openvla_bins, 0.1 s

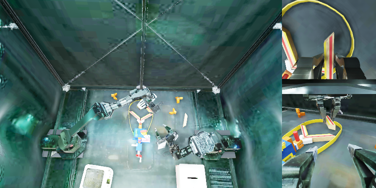R 130 235 1190, -47 -75 46, 88 -41 22, 51. L 39 93 1276, 1 52 85, 77 -55 32, 17. Camera 1231, 2 -44 -90

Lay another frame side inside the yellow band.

128 128 128 128 128 128 253 128 129 130 128 128 128 0
